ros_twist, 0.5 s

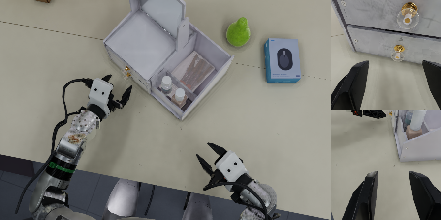R 232 -59 107, 46 78 -43, 86 -51 -1, 35. L 355 206 45, 90 -20 -39, -21 -98 0, 61. Camera 141 14 853, 21 6 -98, 28 -96 0

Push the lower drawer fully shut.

right_twist: {linear: {x: 0.000, y: 0.000, z: 0.000}, angular: {x: 0.00, y: 0.00, z: 0.00}}
right_gripper: {position: 0.036}
left_twist: {linear: {x: -0.018, y: 0.070, z: 0.092}, angular: {x: 0.00, y: 0.00, z: 0.00}}
left_gripper: {position: 0.062}
